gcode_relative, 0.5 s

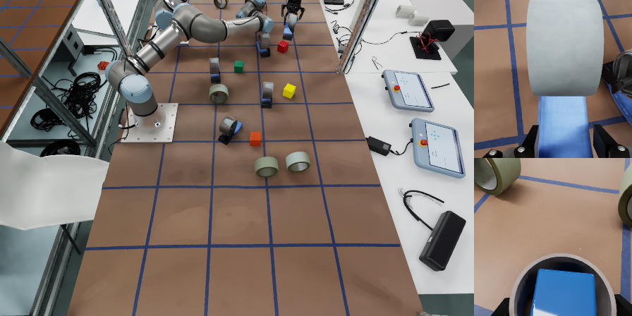R 490 505 26, -22 65 -73, 95 31 -1, 88. L 738 258 122, -17 -52 -84, -98 18 8, 54. Camera 430 -1154 989, -1 50 -86, 100 0 -1

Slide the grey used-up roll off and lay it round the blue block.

T1 G91 G1 X-0.5 Y-0.3 Z26.5 A0.0 B0.0 C0.0 S88.4
T2 G91 G1 X0.0 Y0.0 Z0.0 A0.0 B0.0 C0.0 S13.6
